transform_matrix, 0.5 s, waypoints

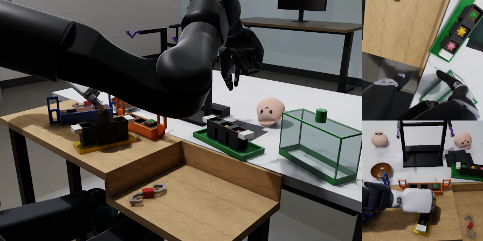R 523 -304 199, 0 -1 -100, 94 33 0, 35, tips -3 93 169, -5 146 186, -15 93 120, -33 96 122, -55 97 119. L 377 16 103, 49 -14 -86, -26 -96 0, 40, tips -1 107 159, -1 169 167, 8 104 106, 27 105 107, 46 109 110. Camera -155 -801 418, 67 66 -34, 70 -72 -1
right matrix: -0.333 0.943 0.001 0.523 0.943 0.333 -0.011 -0.304 -0.011 -0.003 -1.000 0.199; gripper: 0.035; thumb: -0.003 0.093 0.169; index: -0.005 0.146 0.186; middle: -0.015 0.093 0.120; ring: -0.033 0.096 0.122; little: -0.055 0.097 0.119
left matrix: 0.833 -0.264 0.486 0.377 -0.226 -0.965 -0.137 0.016 0.505 0.004 -0.863 0.103; gripper: 0.040; thumb: -0.001 0.107 0.159; index: -0.001 0.169 0.167; middle: 0.008 0.104 0.106; ring: 0.027 0.105 0.107; little: 0.046 0.109 0.110

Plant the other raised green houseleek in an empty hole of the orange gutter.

right matrix: -0.332 0.943 0.002 0.523 0.943 0.332 -0.011 -0.304 -0.011 -0.002 -1.000 0.199; gripper: 0.040; thumb: -0.003 0.094 0.169; index: -0.005 0.145 0.186
left matrix: 0.836 -0.263 0.481 0.376 -0.229 -0.965 -0.129 0.013 0.498 -0.002 -0.867 0.087; gripper: 0.038
